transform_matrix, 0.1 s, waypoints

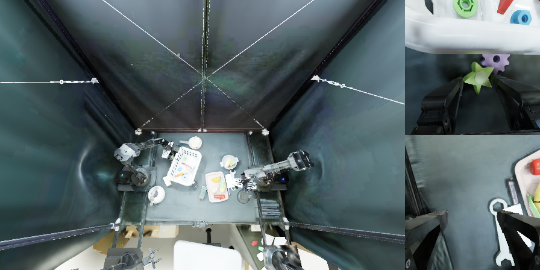R -98 -280 131, -28 -6 -96, 23 97 -12, 56. L 178 258 26, -28 -29 -92, -94 25 21, 41. Camera -231 25 1269, 44 -2 -90, -1 -100 2
right matrix: -0.932 0.227 -0.281 -0.098 0.253 0.966 -0.057 -0.280 0.258 -0.124 -0.958 0.131; gripper: 0.056
left matrix: -0.170 -0.945 -0.280 0.178 -0.924 0.252 -0.287 0.258 0.342 0.210 -0.916 0.026; gripper: 0.041

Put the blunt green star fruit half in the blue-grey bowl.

right matrix: -0.932 0.229 -0.280 -0.098 0.254 0.965 -0.057 -0.281 0.258 -0.124 -0.958 0.131
left matrix: -0.158 -0.940 -0.303 0.171 -0.929 0.245 -0.277 0.256 0.335 0.238 -0.912 0.063; gripper: 0.000
